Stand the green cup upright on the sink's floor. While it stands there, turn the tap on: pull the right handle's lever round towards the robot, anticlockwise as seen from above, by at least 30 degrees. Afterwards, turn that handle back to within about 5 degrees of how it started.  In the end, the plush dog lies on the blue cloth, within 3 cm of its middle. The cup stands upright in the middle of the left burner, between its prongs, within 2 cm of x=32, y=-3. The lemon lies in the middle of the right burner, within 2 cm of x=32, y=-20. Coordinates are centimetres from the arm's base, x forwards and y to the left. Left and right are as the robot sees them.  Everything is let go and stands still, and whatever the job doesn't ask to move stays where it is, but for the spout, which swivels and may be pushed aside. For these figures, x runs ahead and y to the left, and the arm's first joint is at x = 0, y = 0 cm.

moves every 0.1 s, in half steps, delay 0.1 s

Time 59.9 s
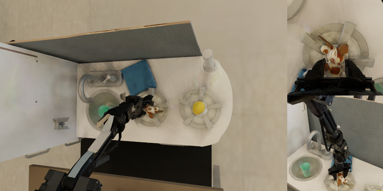C571 R444677244502600500436501423029

R500502500500498500480
R502502501500500500480
R500502500500500500480
R500480500503504499490
R502456501503508499490
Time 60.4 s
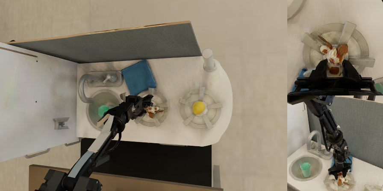C571 R444677245502600501436502423029

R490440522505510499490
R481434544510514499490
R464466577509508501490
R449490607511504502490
